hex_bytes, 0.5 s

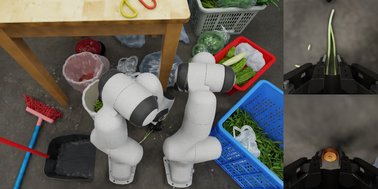R 378 1122 699, 17 95 25, -91 5 41, 28. L 62 1124 353, -24 93 -27, -75 0 67, 19. Camera 1146, 0 88 48, 100 0 0

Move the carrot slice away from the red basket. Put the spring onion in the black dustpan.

800800800800800800FDB82780078D800800800C79
